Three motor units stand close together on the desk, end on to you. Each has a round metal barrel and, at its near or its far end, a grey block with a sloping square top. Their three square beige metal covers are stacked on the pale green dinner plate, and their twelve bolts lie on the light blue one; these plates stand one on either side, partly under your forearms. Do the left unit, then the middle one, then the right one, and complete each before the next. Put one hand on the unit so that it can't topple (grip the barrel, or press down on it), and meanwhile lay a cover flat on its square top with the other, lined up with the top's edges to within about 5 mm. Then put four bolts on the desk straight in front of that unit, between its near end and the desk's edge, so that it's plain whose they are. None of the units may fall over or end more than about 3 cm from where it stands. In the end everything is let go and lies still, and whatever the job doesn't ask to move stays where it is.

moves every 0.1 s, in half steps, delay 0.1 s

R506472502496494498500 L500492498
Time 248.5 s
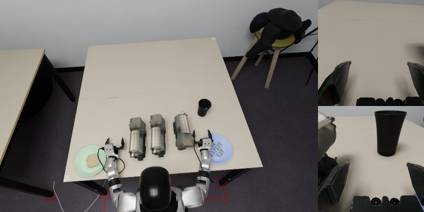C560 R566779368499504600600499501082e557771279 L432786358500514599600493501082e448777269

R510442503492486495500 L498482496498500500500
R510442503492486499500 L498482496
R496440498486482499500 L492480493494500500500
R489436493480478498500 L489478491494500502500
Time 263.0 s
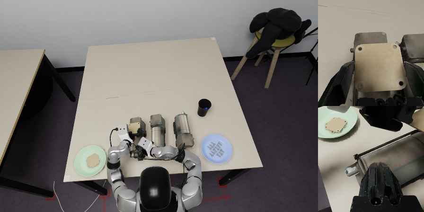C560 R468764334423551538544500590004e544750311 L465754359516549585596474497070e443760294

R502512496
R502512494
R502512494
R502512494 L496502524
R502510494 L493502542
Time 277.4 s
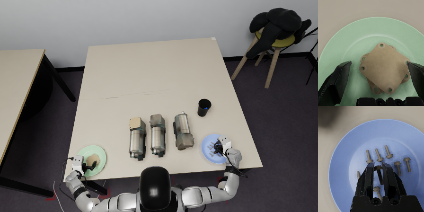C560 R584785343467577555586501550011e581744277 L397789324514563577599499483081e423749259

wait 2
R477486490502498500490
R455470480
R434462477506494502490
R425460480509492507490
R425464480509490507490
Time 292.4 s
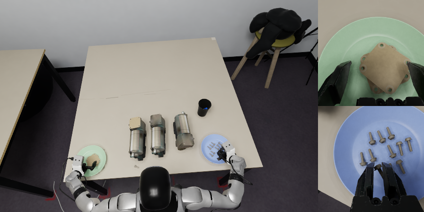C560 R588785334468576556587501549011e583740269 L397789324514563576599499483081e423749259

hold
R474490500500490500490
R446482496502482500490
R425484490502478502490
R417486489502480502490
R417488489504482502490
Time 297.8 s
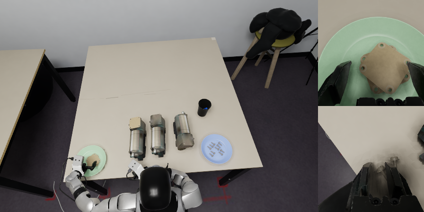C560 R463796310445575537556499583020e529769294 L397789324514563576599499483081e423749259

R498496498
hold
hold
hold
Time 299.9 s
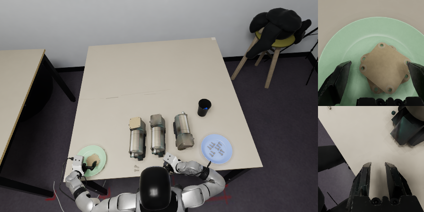C560 R512787317444577532552502585020e574753285 L397789324514563576599499483081e423749259

R576488528506510500500
R576486528506510500500
R580488530506510500500
R580486532506510500500
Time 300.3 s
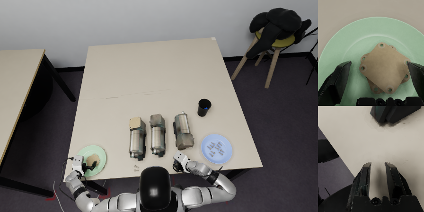C560 R524787318446577534556503583020e581745276 L397789324514563576599499483081e423749259

R582484534506512498500
R584484535506514498500
R586484533508514499500
R586484533508514497500
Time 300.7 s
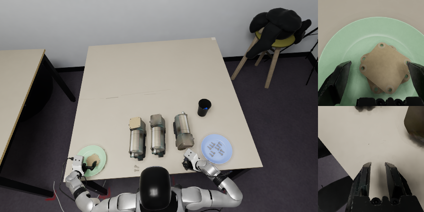C560 R539787321448576538563505578020e583737269 L397789324514563576599499483081e423749259

R588484533508514495500
R588484531506514494500
R590486527504516496500
R590486525504516496500
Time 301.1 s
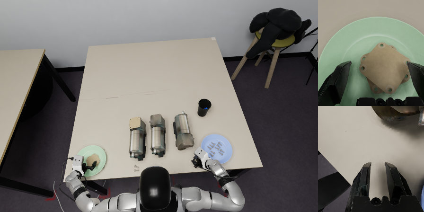C560 R553785325451576543569503573020e584735265 L397789324514563576599499483081e423749259

R592488523504518496500
R593490521502518496500
R593490521502520496500
R593492519502520494500
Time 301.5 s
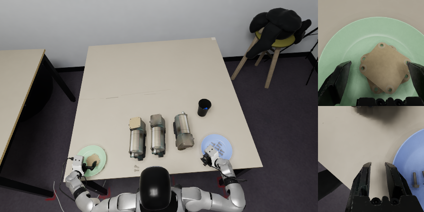C560 R565785327455576547575503567020e584734264 L397789324514563576599499483081e423749259

R593492517502522494500
R593494513500522496500
R593496511500524496500
R568496507500516496500
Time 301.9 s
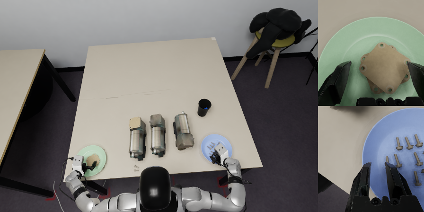C560 R578784330461576553582502558020e584735265 L397789324514563576599499483081e423749259

R562500503500516496500
R558500503498516496500
R562500503498518496500
R546498500498512496500
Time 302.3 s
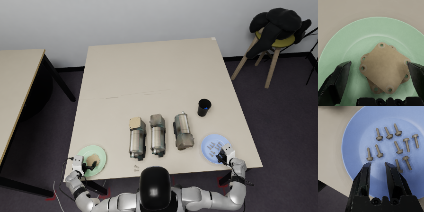C560 R587785331466576556586502551020e584737267 L397789324514563576599499483081e423749259

R540502497500510496500
R536506497500510496500
R536504499500510496500
R532504499498508496500
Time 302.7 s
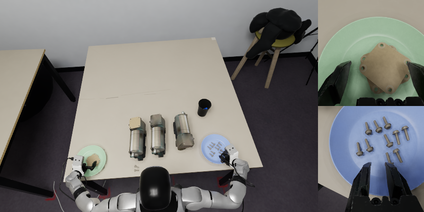C560 R592787331469576557589502546020e583739269 L397789324514563576599499483081e423749259

R530502498498508496500
R530502496498508496500
R530502496500508496500
R528500498500508496500
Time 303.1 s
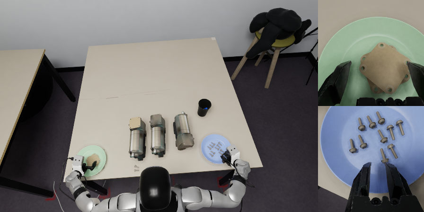C560 R595789331470576558590502544020e583740270 L397789324514563576599499483081e423749259

R524496498500506496500
R518494497
R516492497
R514492499
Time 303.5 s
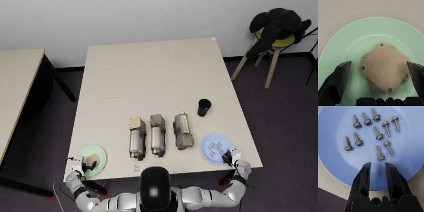C560 R596789330471576558591502542020e583741270 L397789324514563576599499483081e423749259

R514492497
R514492497
R512492499
R508492503
R504496502
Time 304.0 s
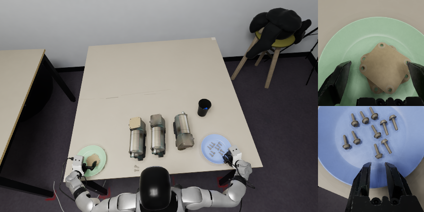C560 R598789330473577558591501541020e583740270 L397789324514563576599499483081e423749259

hold
hold
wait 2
R493510517
R485520535
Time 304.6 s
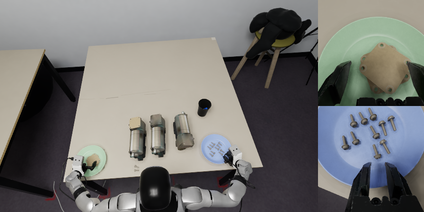C560 R598788332473576559591500541020e583741272 L397789324514563576599499483081e423749259

R488534525
R496546504494502500500
R500540494
R498528498
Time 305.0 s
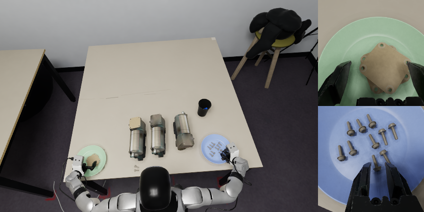C560 R596793335473576559591501541020e581744275 L397789324514563576599499483081e423749259

R500518498
R498512498
R498506498498498500480
R496506500498498500480
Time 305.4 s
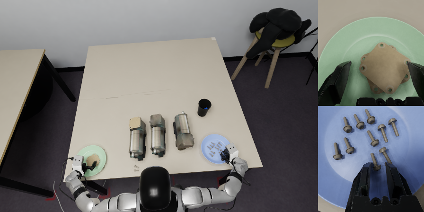C560 R596795335473576559591500541010e581745276 L397789324514563576599499483081e423749259

R496506498498498500490
R496506498500498500490
R496506498498498500490
R496494498
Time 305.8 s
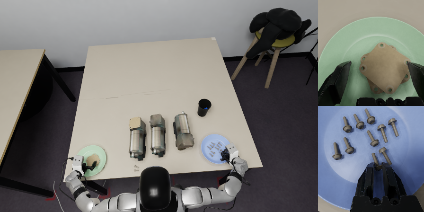C560 R596795336473576559591500541010e581745276 L397789324514563576599499483081e423749259

R498482498
R498452498
R498424504
R495438510506500502490
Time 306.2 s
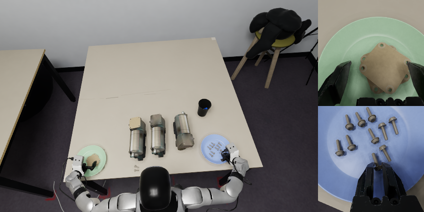C560 R597790333474579555591500542010e582742275 L397789324514563576599499483081e423749259

R493466513508500505490
R497486512506502504490
R499490508
R500490506
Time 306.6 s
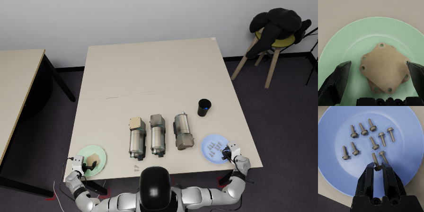C560 R596786335473578557591500542010e583739274 L397789324514563576599499483081e423749259

R500492504
R502494504
R502494502
R502496502
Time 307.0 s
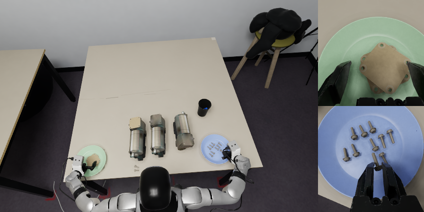C560 R596786335473577558591501542010e583739274 L397789324514563576599499483081e423749259

hold
hold
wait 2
R472494496502498500490
R447488490502496500490
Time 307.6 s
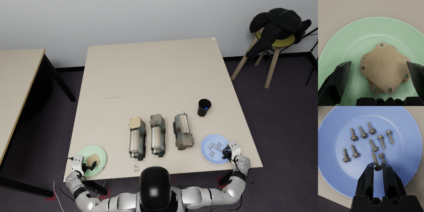C560 R596785335473577558591501541010e583738273 L397789324514563576599499483081e423749259

R420484492504492502490
R412480499508490505490
R412484497508490505490
R416486495508490503490
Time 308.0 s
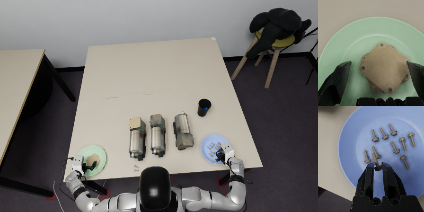C560 R583784331471577556589501545010e584735266 L397789324514563576599499483081e423749259

R416490493506490502490
R419494490506492502490
R419496488504492502490
R419498486504492502490
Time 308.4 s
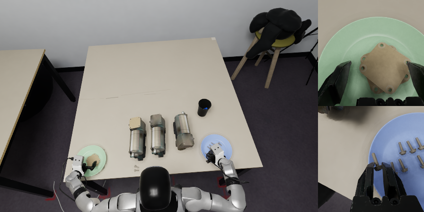C560 R568783330467575557586500550010e584734262 L397789324514563576599499483081e423749259

R419500484502492502490
R419504482502492504490
R419506482500492504490
R419508480500494502490
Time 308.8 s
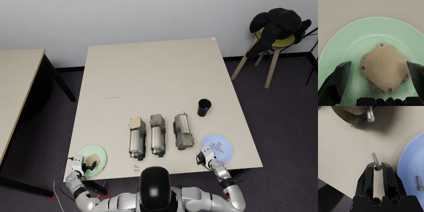C560 R556782328464574557584499554010e584736262 L397789324514563576599499483081e423749259

R420510478498494502490
R418512475498494502490
R418514475496494502490
R418516473496492502490
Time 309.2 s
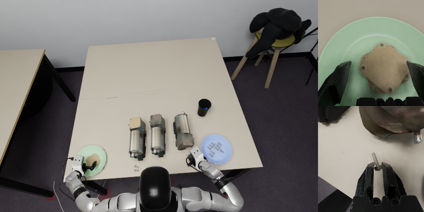C560 R542782327461572557582498558010e583739266 L397789324514563576599499483081e423749259

R420518472494492502490
R420520470494494502490
R418520469492494501490
R418520468492492499490
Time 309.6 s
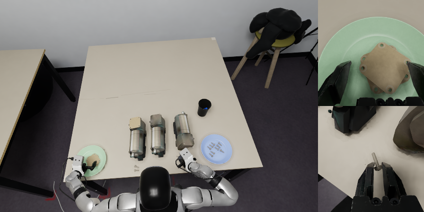C560 R528783325459571557580498560010e581747273 L397789324514563576599499483081e423749259

R420522468492492499490
R420522468494494498490
R420520472494494498490
R420518474494494498490
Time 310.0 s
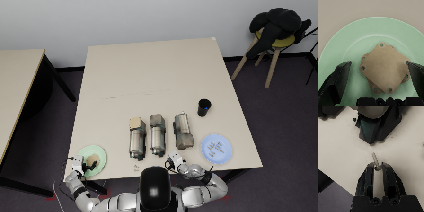C560 R514785323457572555578500562010e573757282 L397789324514563576599499483081e423749259

R424520474494496498490
R424520476496496498490
R421518478498496498490
R421516480
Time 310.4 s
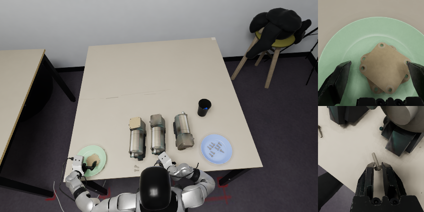C560 R498788319456573552577501563010e559766289 L397789324514563576599499483081e423749259

R421516484500496496490
R427514486
R447510490
R457508491
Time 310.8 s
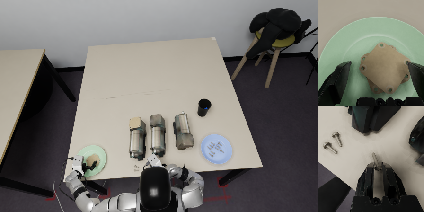C560 R488791318457575551577501564010e548769292 L397789324514563576599499483081e423749259

R454506492
R451504490
R458502493502496502490
R469498492502494502490
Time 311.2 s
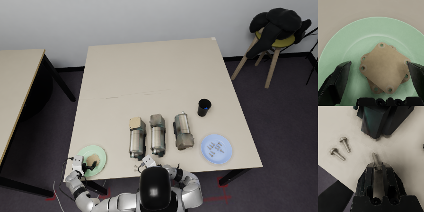C560 R482793317459576551578499563010e542770292 L397789324514563576599499483081e423749259

R473498492502494502490
R473500492504494504490
R471500492504494504490
R472500494504496504490
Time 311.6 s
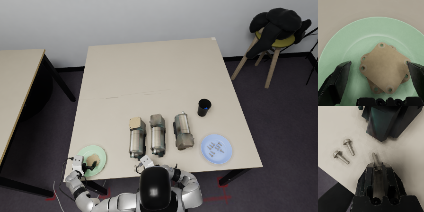C560 R480795317459576550577499563010e540770292 L397789324514563576599499483081e423749259

R471500492504494504490
R472498494504494504490
R477494492504494504514
R481492490504496502509
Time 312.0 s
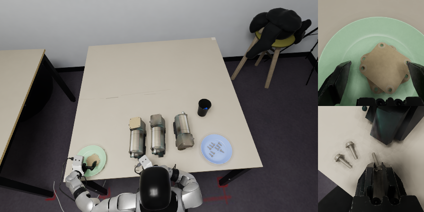C560 R478796318459576550577499564011e539770292 L397789324514563576599499483081e423749259

R483492491504496502506
R485488491504496504500
R487490491504496504500
R485488491504494504500
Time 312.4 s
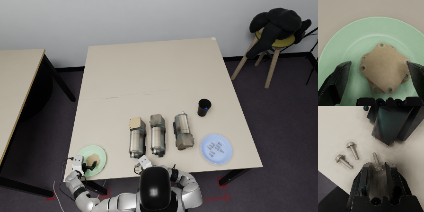C560 R477797317459576551577499564020e538770292 L397789324514563576599499483081e423749259

R489492493502496504500
R492494495
R494496498
R496498498
